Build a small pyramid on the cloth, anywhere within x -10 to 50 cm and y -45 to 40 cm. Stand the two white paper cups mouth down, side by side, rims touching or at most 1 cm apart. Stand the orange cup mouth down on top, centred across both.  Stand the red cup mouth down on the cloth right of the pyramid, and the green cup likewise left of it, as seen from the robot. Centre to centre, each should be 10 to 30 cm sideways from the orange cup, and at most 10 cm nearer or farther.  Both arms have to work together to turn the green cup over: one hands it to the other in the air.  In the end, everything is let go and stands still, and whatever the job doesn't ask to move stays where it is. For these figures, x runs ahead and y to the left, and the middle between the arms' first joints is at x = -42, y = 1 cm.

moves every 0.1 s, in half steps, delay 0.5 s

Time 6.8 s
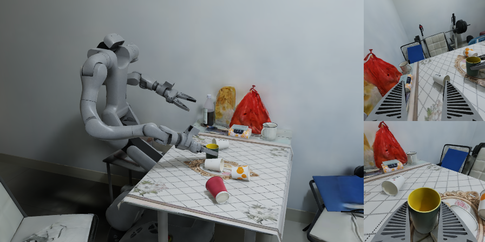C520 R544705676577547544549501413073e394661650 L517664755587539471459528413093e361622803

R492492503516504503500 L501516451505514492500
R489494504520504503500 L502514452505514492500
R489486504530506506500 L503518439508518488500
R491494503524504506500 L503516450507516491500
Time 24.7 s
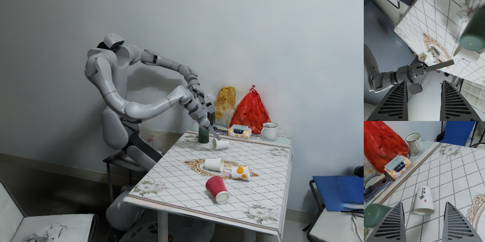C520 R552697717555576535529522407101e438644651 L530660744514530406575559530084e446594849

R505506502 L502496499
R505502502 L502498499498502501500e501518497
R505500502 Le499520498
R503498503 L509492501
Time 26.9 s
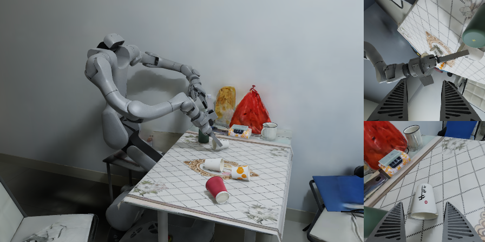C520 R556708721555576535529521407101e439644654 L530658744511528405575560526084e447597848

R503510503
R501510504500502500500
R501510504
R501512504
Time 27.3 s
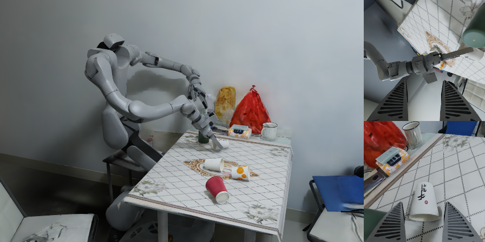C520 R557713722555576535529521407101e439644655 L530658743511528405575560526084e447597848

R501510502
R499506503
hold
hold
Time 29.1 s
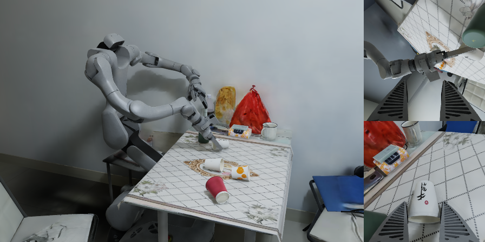C520 R558716723555576534528521407083e439645657 L530658743511528405575560526084e447597848

R489440493
R491444493
R486464490501496491500
R481468488504496482500
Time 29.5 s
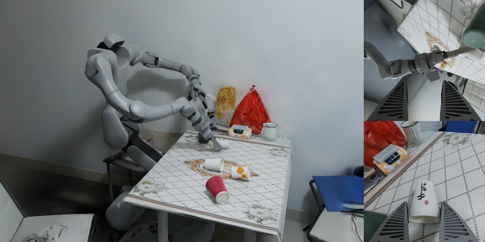C520 R558716723555576534528521407081e439645656 L530658743511528405575560526084e447597848

R474468482507496474500 L501502497e496518500
R465468481510492469500 L500504494e496520500
R459472477509492467500 L501498487
R459474477510494469500 L500504483
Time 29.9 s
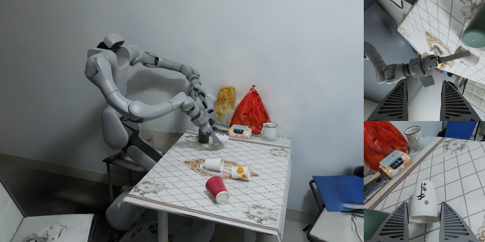C520 R556707723556575535529521407081e437645654 L530658743511528405575560526084e447597848

R460474479510492469500 L500508477
R460474479509492467500 L502506470
R460474479510492469500 L499506464
R459474481510492469500 L499506462e507522495
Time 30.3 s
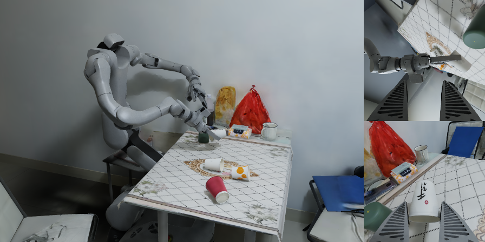C520 R551698720569560541538519409081e423650642 L530659743511528405575561526084e447599848

R461472480509494467500 L500504466e504524494
R461474480510494469500 L502504471
R461474480510492469500 L504506475
R465476481509492471500 L505502479
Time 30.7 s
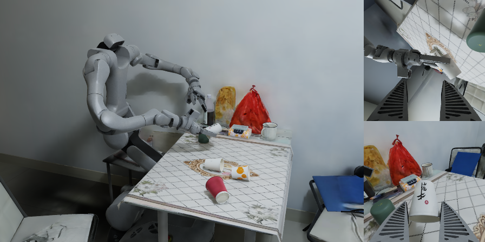C520 R544690716579536550549514414081e403651632 L529663737511529405575561527084e448601847

R478486487506496483500 L505496485
R483488489505498485500e485510516 L506496483
R484484491505496483500e488512519 L506498481e504518494
R488484490503498486500 L508494480e502520495
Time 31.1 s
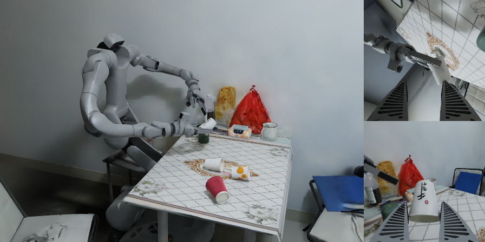C520 R537683713582515556555507417081e392651630 L528665731510528405575561526084e449604846

R491486493504498488500 L505498485
R493486492502498489500 L505500490
R497492492502500493500 L504502494
R498492494502500495500 L504500494
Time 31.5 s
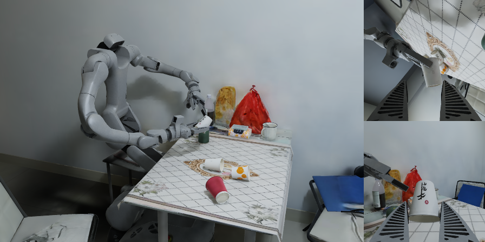C520 R532680711581501559559502419081e388652632 L528666728511529405575561526084e451605846

R498490494502500493500 L505500492
R497490492502500493500 L505500490
R497490492502498493500 L505498490
R498490494502498493500 L505498492
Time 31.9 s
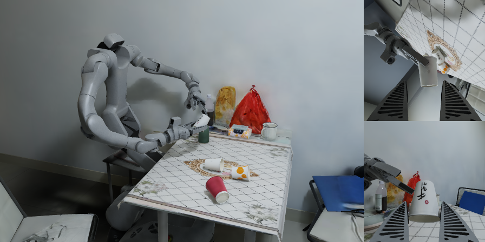C520 R530677710579493560561499420081e387654634 L529666725511528405575561526084e451608845

R502492495 L504496494e497512499
R505494496 L506494498e496510500
R505496496 L504496500
R505496496 L504496500
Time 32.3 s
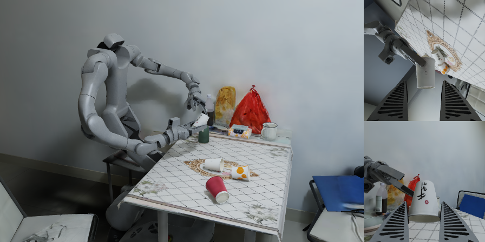C520 R528676710578488561562498421081e387655636 L529667723510529405575560526084e452609844

R503496497 L503498501
R501496497
hold
hold
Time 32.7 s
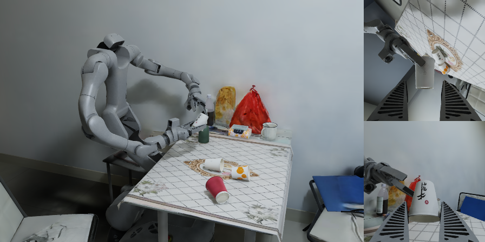C520 R528676709578487561562497421081e387655637 L529667723511528405575561526084e452610844

hold
L502506478
L506510459
L509502456500502500500
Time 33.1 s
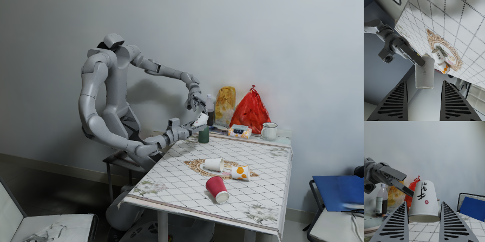C520 R528675709578487561562497421081e387655637 L529667723511528405575560526084e453610844

L509492473
L507492478
L502502478
L502500476
L503500480
L501500485
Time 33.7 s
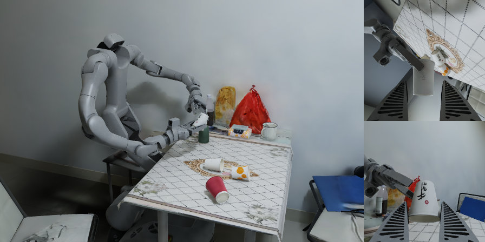C520 R528675709578487561562497421081e387655637 L530669716510529405576560526084e456613842

L502500489
L500502489
L500504489
L500504487
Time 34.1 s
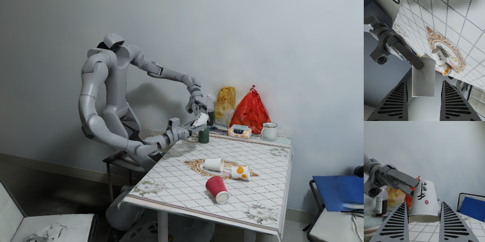C520 R528675709578487561562497421081e387655637 L531670712510529405575560526084e458614840

L500502489
L499502496
L497502499
hold
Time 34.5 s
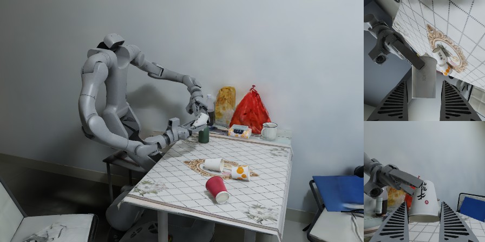C520 R528675709578487561562497421081e387655637 L531670710510529405575560526084e459616839

hold
L498502501500500500495
L500502500500500500495
L500500500500500500492
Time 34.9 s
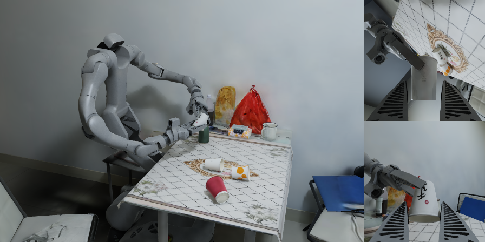C520 R528675709578487561562497421081e387655637 L531670709510528405575560526084e459616839

L500500500500500500492
L500500500500500500492
L500500500500500500492
L500500500500500500492
L500500500500500500492
L500500500500500500492
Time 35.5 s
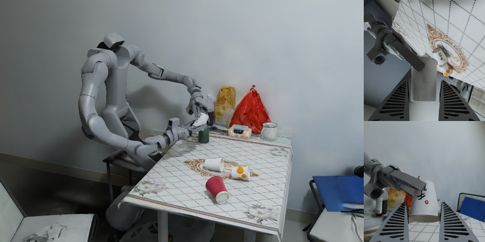C520 R528675709578487561562497421081e387655637 L531671709510529405575560526072e459616839

L500500500500500500492
L500500500500500500492
L500500500500500500495
L500500500500500500506
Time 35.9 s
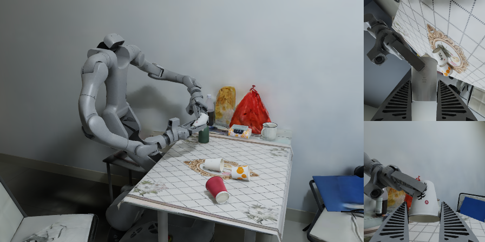C520 R528675709578487561562497421081e387655637 L531671709510529405575560526060e459616839

hold
hold
hold
hold
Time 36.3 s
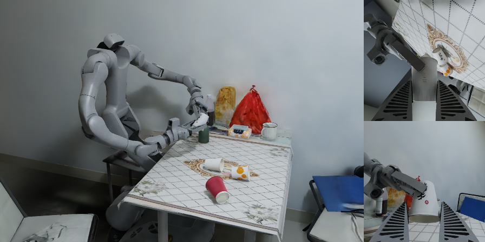C520 R528675709578487561562497421081e387655637 L531671709510529405575560526059e459616839

R500500500500500500522
R500502500500500500522
R497502499500500500514
hold
R476506481
R452510462
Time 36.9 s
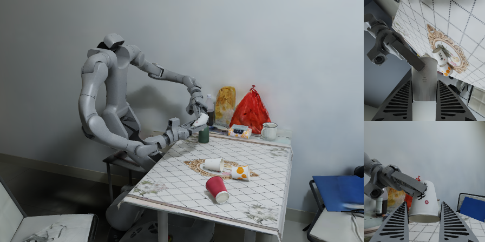C520 R528675709578487561562497421088e387655637 L531671709510529405575560526059e459616839

R458512468
R460514466497500503500 L499502498
R455512455494500502500 L499502498501500497500
R455514455494500502500 L499502498
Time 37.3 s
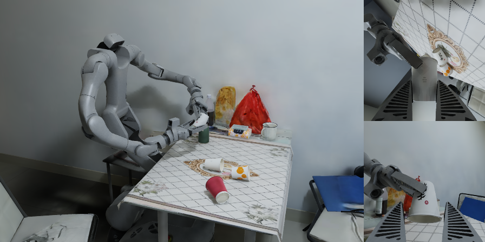C520 R527675708578486561562496421101e386654635 L531671709510529405575560526059e459616839

R481518447483496506500 L496508495504502494500
R504518437471492509500 L493514494507504491500
R517518425465492509500 L490516491508506488500
R517518425465492509500 L488518492510506486500
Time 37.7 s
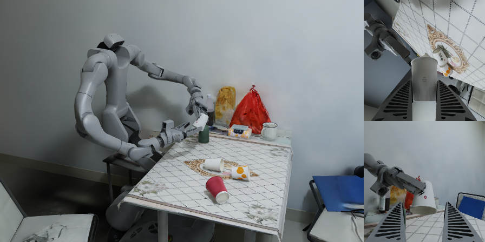C520 R519676701578487562562496421101e381651631 L531671709510529405575560526059e459616839

R511512449477494506500 L493510494505504490500
R513512448477494506500 L491512493505504492500
R513516438471492509500 L488520492508504488500
R513510448478496504500 L491512493505504492500
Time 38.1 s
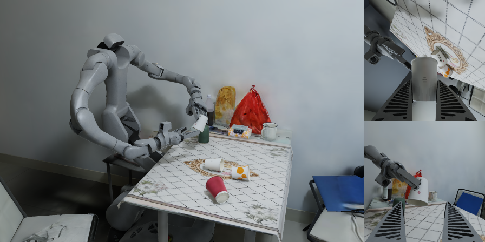C520 R516679690576499565565487425101e378644623 L530673708510532406578556527059e459616839

R514510450476496505500 L489512493505504492500
R513520438469492507500 L490518491508506486500
R513510448476494505500 L491512493505504492500
R514510446477496506500 L493510494505504492500
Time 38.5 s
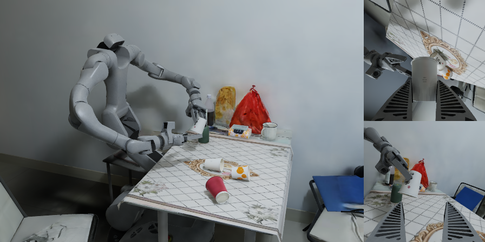C520 R519682679571516568570477432101e381636615 L528676706509536407583548527059e460616839

R514518435469494509500e520488490 L491516493508504486500
R515508448476496505500e514496497 L493512492507504489500
R508518452479496506500 L488512492505504492500
R508524442471492509500 L490516491508504488500
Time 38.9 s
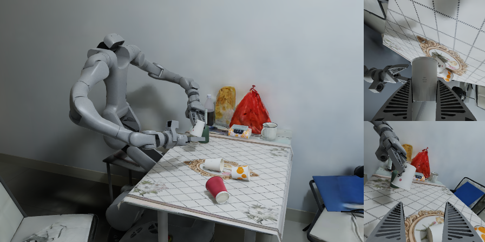C520 R521684669567530568574468440101e384630610 L526679705509539409587541526059e460616838

R515508450479496506500 L491512493505504492500
R517506449478496504500 L491512493505504492500
R514516435469492507500 L491516493508506488500
R514510452479496506500 L493510492505504492500
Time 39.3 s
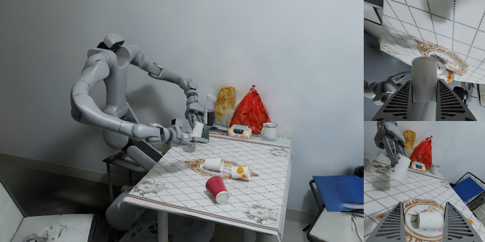C520 R523687657562546563578462451101e388628608 L524682703510543410591533526059e461616838

R517508453479496506500 L495510493505504490500
R511520438469492509500 L490518491508506486500
R514508452478496504500 L493510492505504492500
R515506454478496504500e529504504 L493508492505504492500
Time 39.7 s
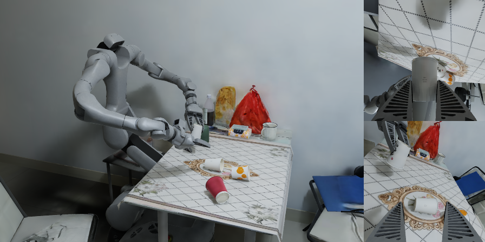C520 R525690645557560556582457463101e393626607 L522686702510547412594525524059e461616838

R511520436471494509500e541502506 L491518493510504488500
R516508456481496505500 L492512495507504491500
R515508454479494506500 L492512495505504492500
R513516438471492509500 L491518493508504488500
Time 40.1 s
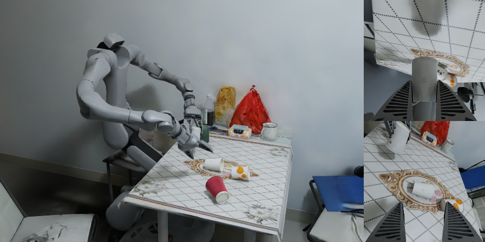C520 R528691636553570548585454473101e400625607 L521688700511550414596518522059e462616837

R514504458480494503500 L493510492505504490500
R516504458478494504500 L493512494504504492500
R511516438469492507500 L493520494505504492500
R514506458480494503500 L495512493504502494500
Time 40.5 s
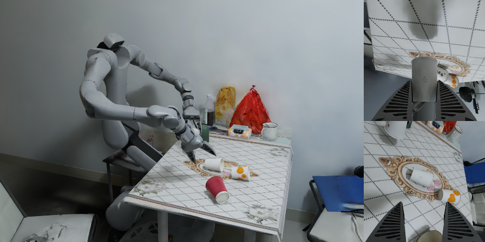C520 R530693626548579538588455484101e405624607 L519691700512553416597511521059e463616837

R514506458481494505500 L498522494
R511516443473494508500e537480501 L499538496501500497500
R514506458479494506500e527478498 L501528497
R519492459481496501500 L504522499
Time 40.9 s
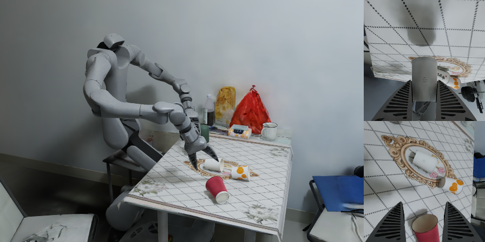C520 R532696613541588522591458498101e413623608 L517695698513556418598503518059e463617836

R515500460482496502500 L502524499
R508508465484496504500 L502522499
R507506474486496503500 L502518499
R505506479489496504500 L502514499
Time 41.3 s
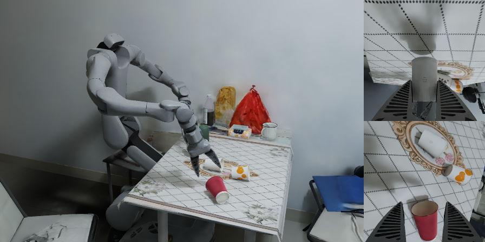C520 R533699605537592512592462507101e418621609 L517700698514557419598501518059e464620835

R502506489494498502500 L502508499
R500504489494498502500e504484494 L502506499
R500506487492498503500e504484494 L502508499
R511492483493500498500 L500508500
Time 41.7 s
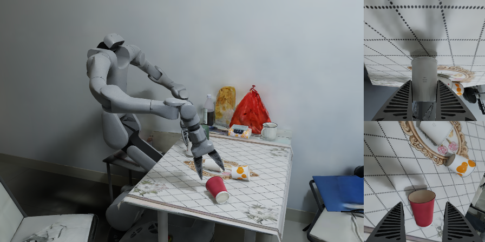C520 R536699597535594501592465515101e423618609 L517705698514557419598501518059e463622834

R507500485 L502506499
R501506487494500502500 L500508500
R501506487494498502500 L500508500
R501504491 L499506498
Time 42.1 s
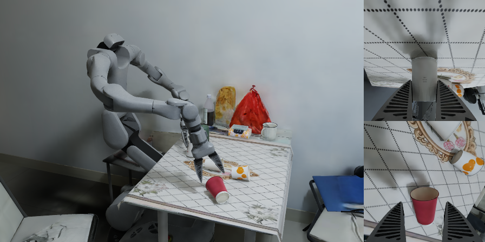C520 R536700595533594498593468518101e424617609 L517707698514557419598501518059e463623833

R500504494
R499504496e500490496
R499506498e499490496
R505496496
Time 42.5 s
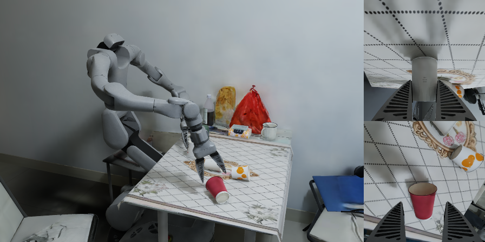C520 R537700593533594495593468519101e425616609 L517708698514557419598501518059e463624833

hold
hold
hold
hold
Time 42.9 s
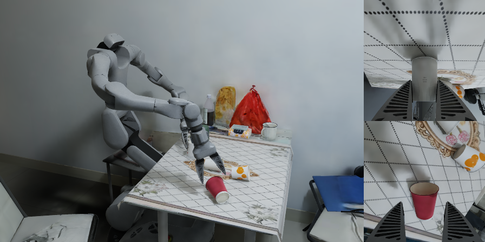C520 R537700592533594494593469521101e426615609 L517708698514557419598501518059e463624833

hold
hold
hold
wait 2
R500500500498500501514 L501500502500502500518
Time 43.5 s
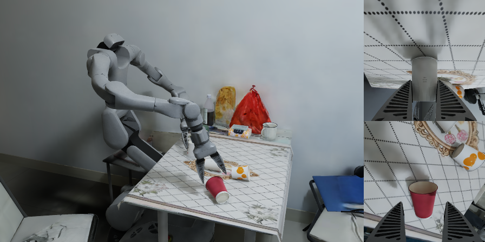C520 R538700592533594494593469520101e426615609 L517709698514557419598501518059e463624833

R500500500498500501514 L501498502500502500518
R500498500498500501508 L503498501500500500511
L501498502
R499502498 L497476520
R500506500 L494452541
R500506500 L486470531
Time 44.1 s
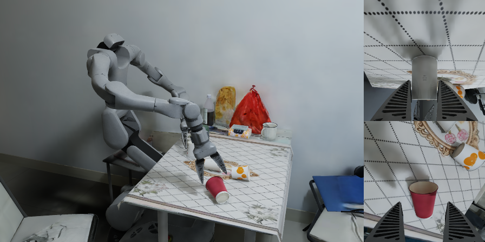C520 R538700592533594494593469520113e426615609 L517709698513557419599501517074e463624833

R502510499e500490496 L486470526
R502514499e503492497 L496446529498498505500
R513498500 L494448530498498505500
R511508502 L502458506498498511500e489496506
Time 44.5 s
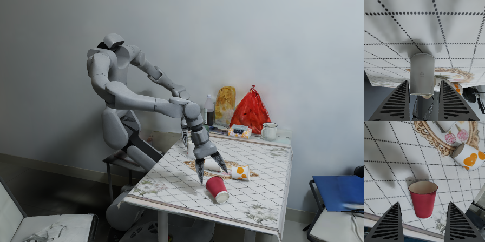C520 R538700592533594493593469520113e426615609 L518704700514556419598501518075e463621835

R510518503 L516454481494498517500e502528493
R508522504 L531440467490494519500
R506528504 L542436470490492519500
R508530505 L540438470489492521500
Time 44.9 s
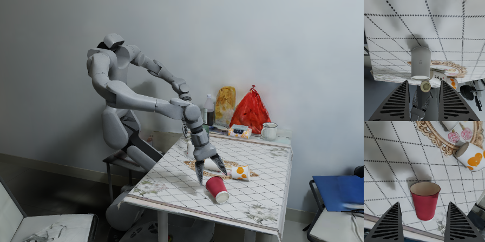C520 R537703592532594493593470520113e427614609 L518694706515556418598502519075e461612839

R507528506 L539442473490492519500
R507526506 L536440472488492519500
R506528504 L536438472487492522500
R506524504 L533446475488494519500
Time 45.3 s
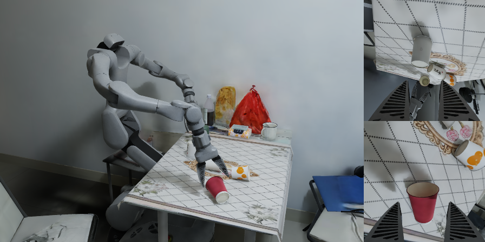C520 R539705592533594493593469520113e429615611 L522685703510554416597514521075e462613839

R504520505 L531448476490494519500
R504516505 L528452477490494519500
R501514504 L525456480490494514500
R501510504 L517466483493496511500
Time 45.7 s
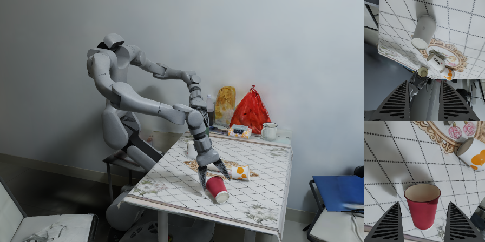C520 R541710592533594493593469520113e431617613 L529674698508549413592530525075e468616834

R501508502 L510476488495498508500
R499508503 L509480490496498508500
R499506503 L507482491496498508500
R499506503 L505482492496500506500
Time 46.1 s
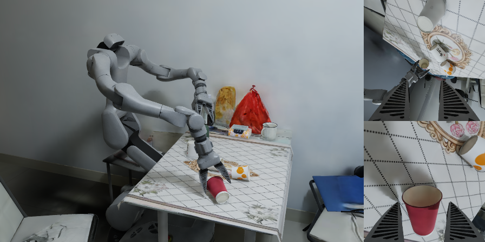C520 R542714593533594493593469520113e433618615 L535665694506543410586543527075e473618830

R501504502 L504488492498500505500
R500504500 L502488493
R500504500 L502488493498500505500
R501504502 L502490493498500505500
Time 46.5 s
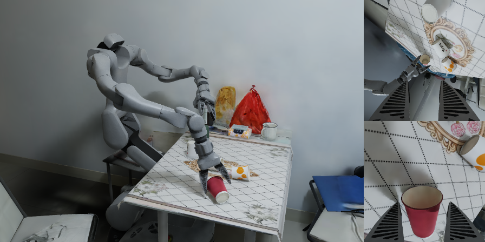C520 R542715593533594493593469520113e433618615 L538660692506541409583548527075e475619828

R499504503 L502490493498500505500
L500490494
L499494496
L496498500
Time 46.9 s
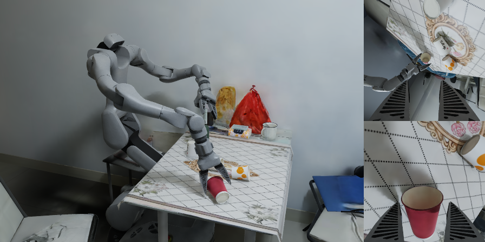C520 R542715593533594493593469520113e433619615 L539658691506540409582550527075e477619826

L496500500
L495498498
L496498500
hold
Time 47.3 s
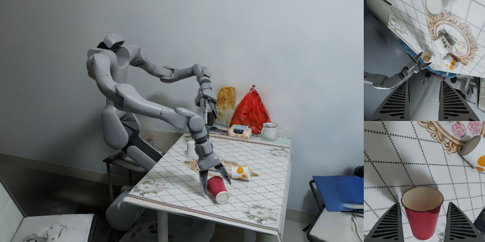C520 R542715593533594493593469520113e433619616 L540656690505540408581552527075e478619825

hold
hold
R502500499500500500495 L500500500500500500522
R502500499500500500495 L500500500500500500522
R500500500500500500492 L500500500500500500512
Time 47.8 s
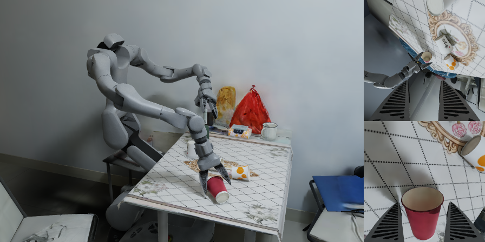C520 R542715593533594493593469520113e433619616 L540656690505539408581553527075e478619825

R501500502502500499492
R501500502500500500492
R500500500500500500492
R500500500500500500492
R499500498500500500492
